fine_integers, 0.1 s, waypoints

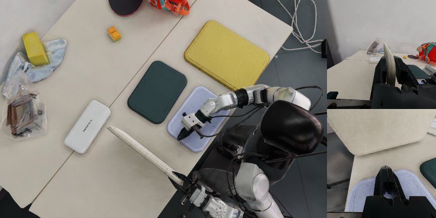R 243 112 42, 20 90 -39, 95 -28 -15, 0. L 186 249 205, 98 -3 21, -5 -99 11, 16. Camera 193 290 1217, 14 -19 -97, -82 -57 0
24302,11228,4173,-17634,-11889,-10209,0,18649,24859,20495,19054,833,23514,1593

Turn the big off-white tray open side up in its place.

25668,7930,6383,-17529,-11072,-10501,0,18672,23597,20890,19856,-510,24030,0
